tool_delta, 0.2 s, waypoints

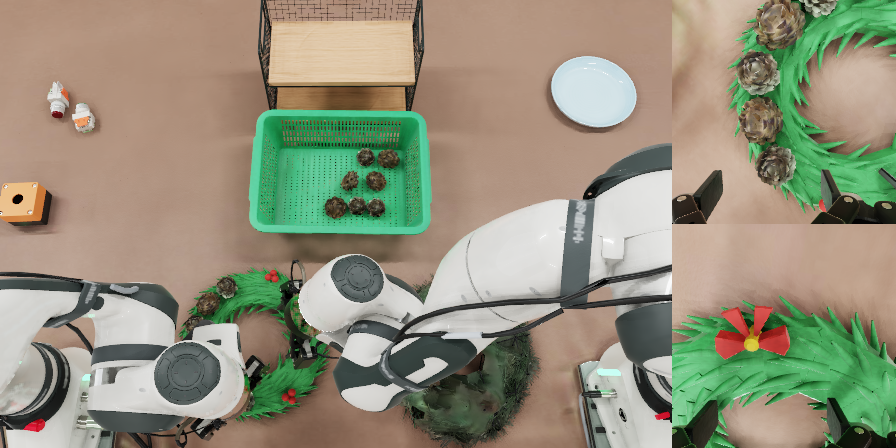R -113 1015 170, -38 92 -7, 20 0 -98, 89. L -184 971 47, -1 100 -2, 64 2 77, 84. Camera 1051, -2 93 36, 100 2 0

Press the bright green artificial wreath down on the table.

R502496504500498500500 L500502517498500501501
